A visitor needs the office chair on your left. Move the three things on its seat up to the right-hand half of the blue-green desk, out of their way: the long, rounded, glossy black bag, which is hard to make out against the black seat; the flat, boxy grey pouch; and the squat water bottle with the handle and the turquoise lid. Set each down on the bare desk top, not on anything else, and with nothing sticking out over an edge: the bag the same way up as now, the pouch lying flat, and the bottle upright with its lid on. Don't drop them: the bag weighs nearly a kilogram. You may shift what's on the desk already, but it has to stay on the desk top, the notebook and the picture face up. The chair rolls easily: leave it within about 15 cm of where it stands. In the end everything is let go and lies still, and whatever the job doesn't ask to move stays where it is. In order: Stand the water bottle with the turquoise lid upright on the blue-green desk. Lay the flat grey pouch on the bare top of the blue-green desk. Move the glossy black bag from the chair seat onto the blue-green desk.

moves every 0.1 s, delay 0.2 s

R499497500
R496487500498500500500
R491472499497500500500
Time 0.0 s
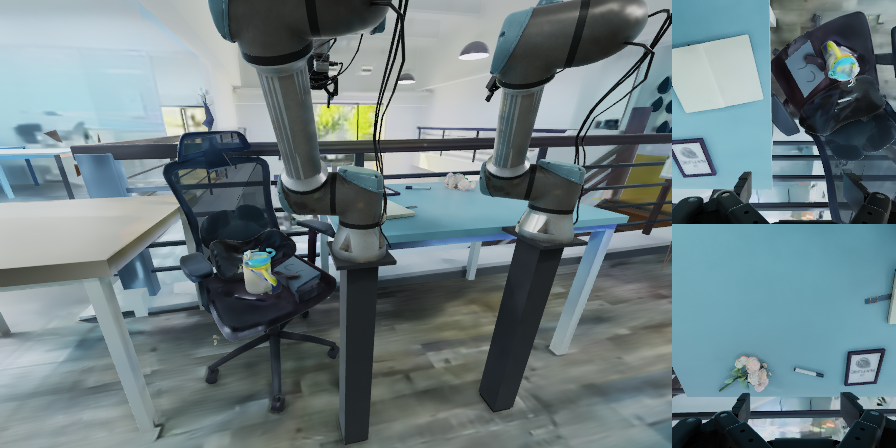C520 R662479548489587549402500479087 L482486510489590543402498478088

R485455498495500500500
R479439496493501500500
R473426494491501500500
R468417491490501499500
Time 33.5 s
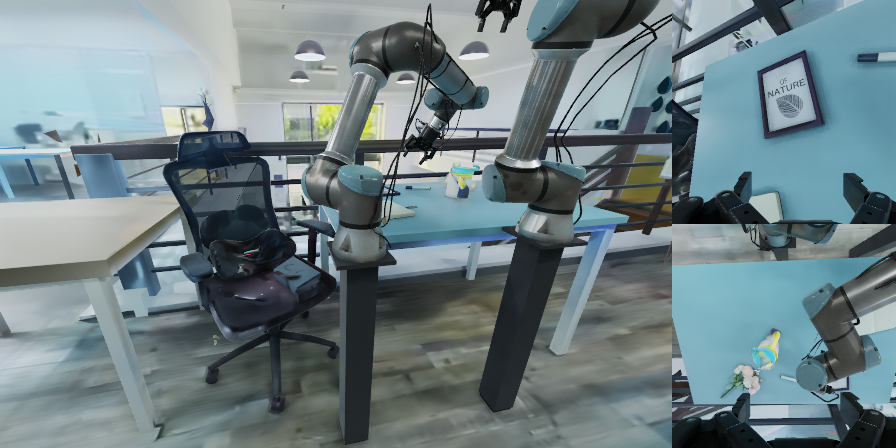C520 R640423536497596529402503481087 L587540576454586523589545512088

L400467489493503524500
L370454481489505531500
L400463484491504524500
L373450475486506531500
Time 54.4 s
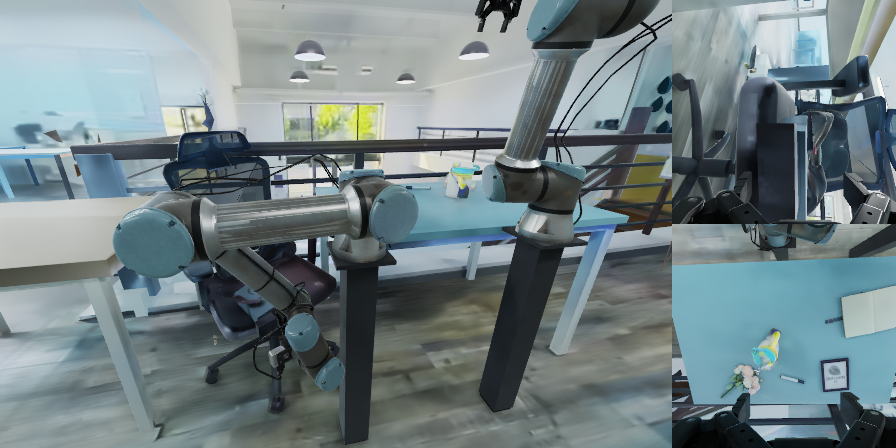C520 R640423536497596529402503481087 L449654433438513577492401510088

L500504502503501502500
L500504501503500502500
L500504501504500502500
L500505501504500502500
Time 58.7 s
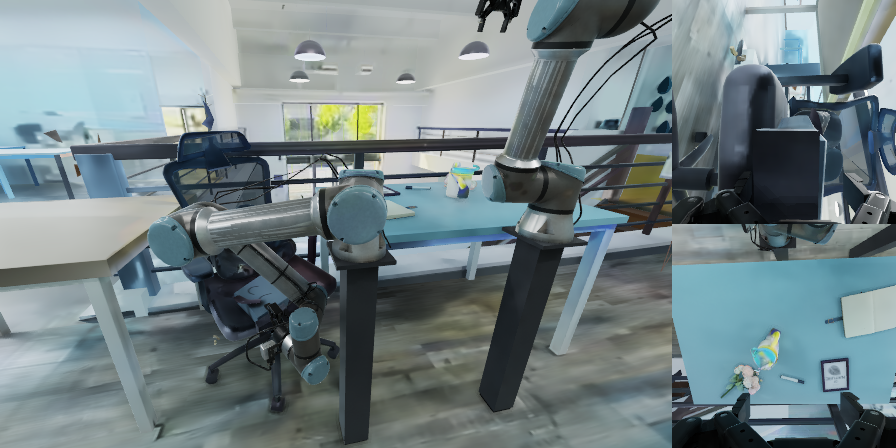C520 R640423536497596529402503481087 L439657446438505578497400504088

L497500504
L498499503
L498499502
hold
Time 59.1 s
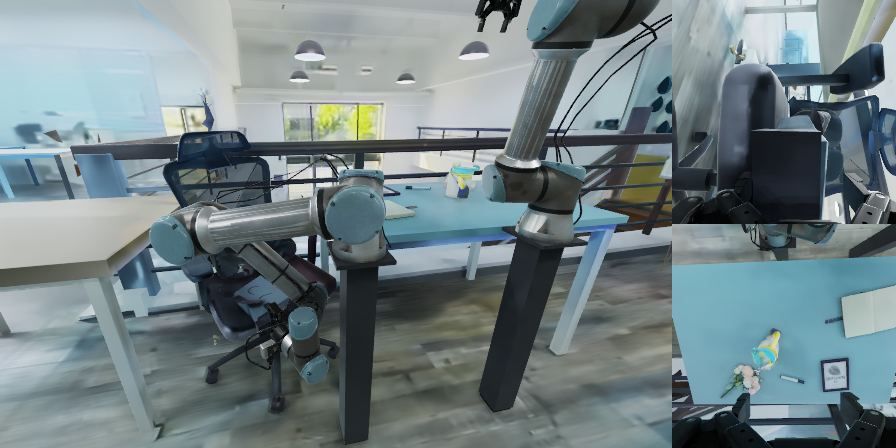C520 R640423536497596529402503481087 L438657447438505578497400504088

hold
hold
hold
L500500500499500500460
L500500500499500500460
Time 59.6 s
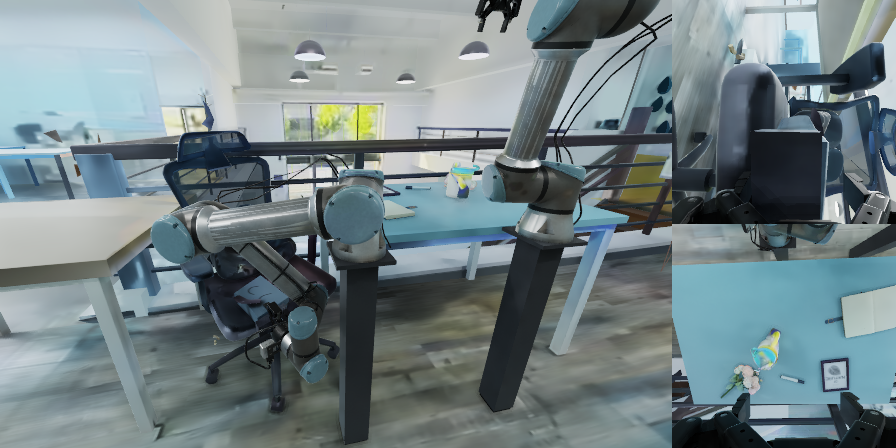C520 R640423536497596529402503481087 L438657447438505578497400504088

L500500500499500500460
hold
L500500500500500500460
L500500500500500500460
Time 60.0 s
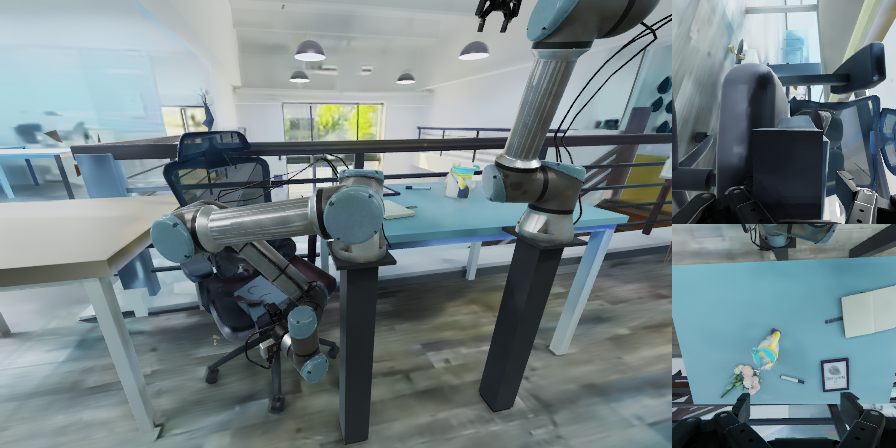C520 R640423536497596529402503481087 L438657447438505578497400504069

L500500500500500500460
L500500500500500500460
L500500500500500500461
L500500500500500500467
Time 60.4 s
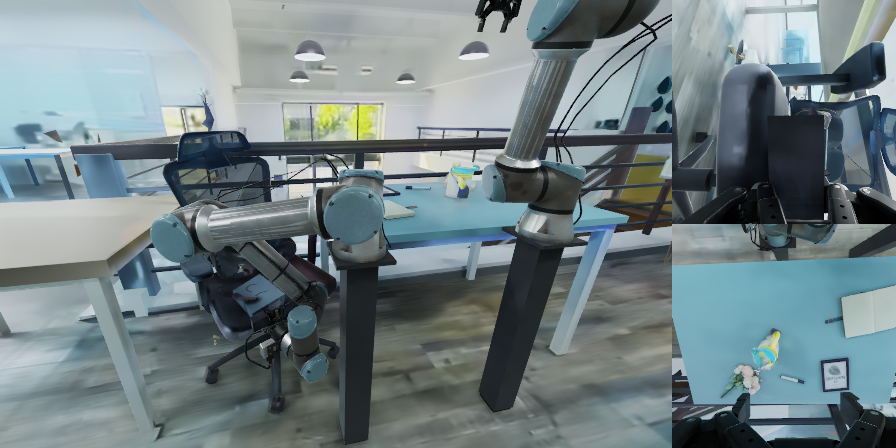C520 R640423536497596529402503481087 L438657447438506578497400505034

L500500500500500500468
L500500500500500500468
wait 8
L500494500
L500488500499500499490
L500484500
L500480500498500498490
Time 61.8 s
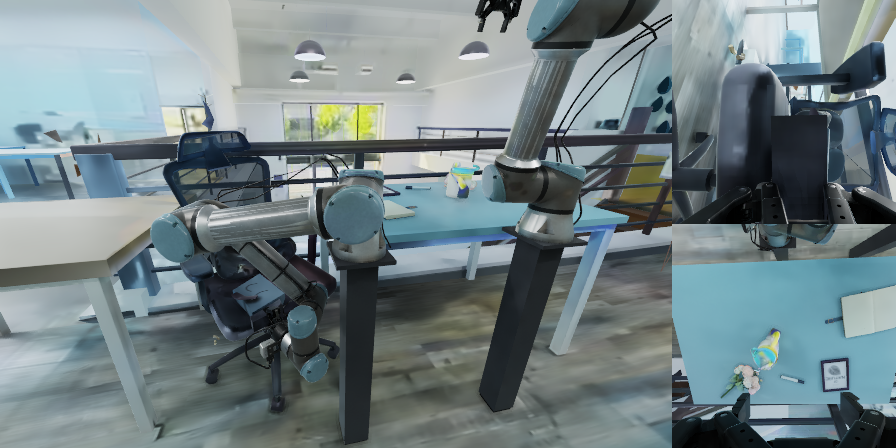C520 R640423536497596529402503481087 L438657447438506578497400505033

L500478500497500498490
L500477500497500497490
L500478500497500498490
L500478500497500498490
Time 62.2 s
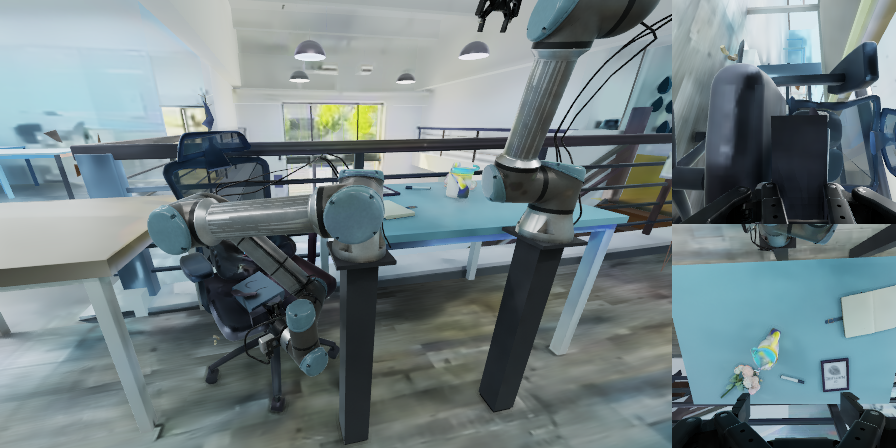C520 R640423536497596529402503481087 L438652447438508578495400506033

L500477500497500498490
L500478500498500498490
L500484500
L500489500
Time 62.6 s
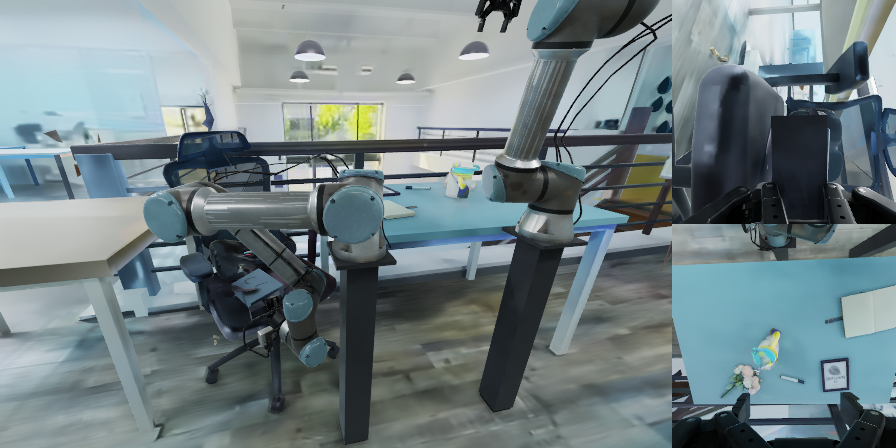C520 R640423536497596529402503481087 L438647447438511578493401508033

L500494500
L500497500
hold
hold
